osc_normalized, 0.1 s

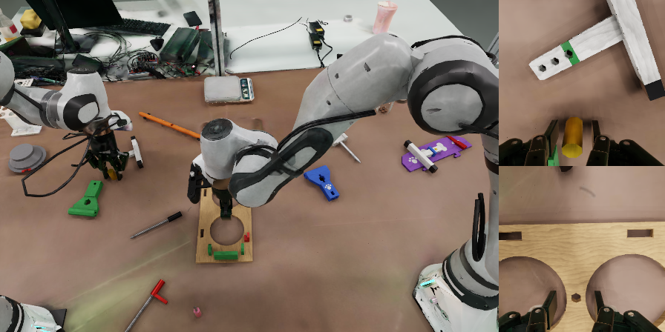R 294 19 15, 0 0 -100, 100 -8 0, 46. L 466 387 14, -26 4 -96, -19 -98 1, 41. Camera -202 3 857, 62 -6 -79, -10 -99 0

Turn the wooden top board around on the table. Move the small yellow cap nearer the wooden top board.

[0.000, -0.002, -0.002, 0.000, 0.000, 0.000, -0.04, 0.000, 0.000, 0.000, 0.000, 0.000, 0.000, 0.06]
